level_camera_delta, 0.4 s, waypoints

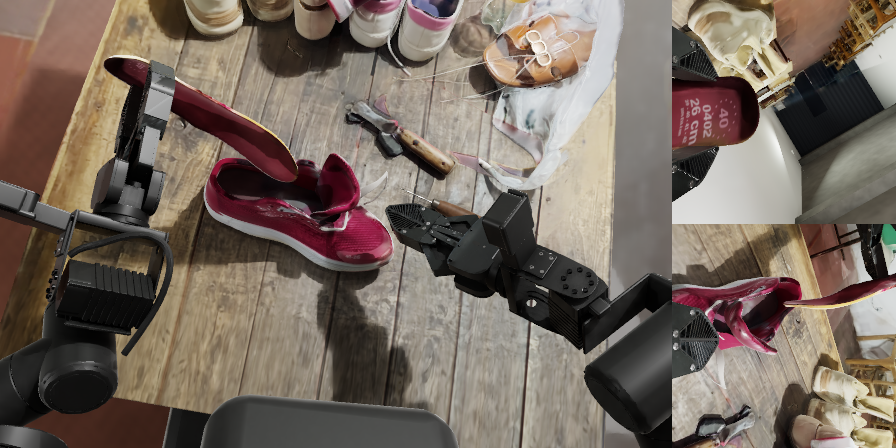R 141 714 213, -66 55 52, 64 5 76, 0. L -157 606 332, 12 -2 99, 51 -86 -8, 59. Camera 859, 8 96 27, 100 -8 0

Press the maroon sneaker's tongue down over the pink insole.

R500500500500500500500 L509542495495498504460
